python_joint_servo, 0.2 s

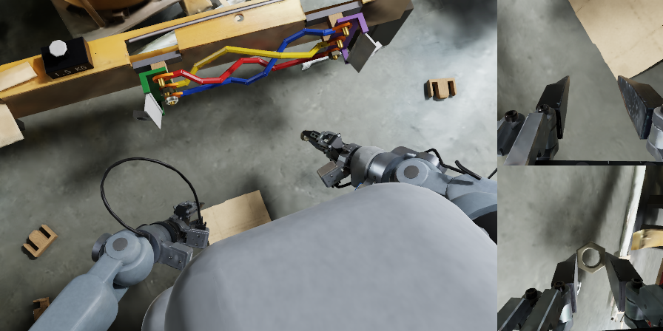R joints -103 34 10 117 -59 -9 -7, 284 -195 190, 66 37 -66, 56 33 76, 25. L joints 76 -35 14 -114 47 4 36, 214 106 123, 20 -45 -87, -75 50 -44, 42. Camera 101 23 1206, 16 -6 -98, -35 -94 0
right.servo_j([-1.804, 0.585, 0.180, 2.035, -1.035, -0.151, -0.117])
right.gripper.move(0.025)
left.servo_j([1.326, -0.613, 0.250, -1.991, 0.817, 0.074, 0.633])
left.gripper.move(0.042)

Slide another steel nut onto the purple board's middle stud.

right.servo_j([-1.845, 0.577, 0.224, 2.001, -1.048, -0.159, 0.006])
right.gripper.move(0.000)
left.servo_j([1.275, -0.651, 0.278, -1.960, 0.790, 0.054, 0.751])
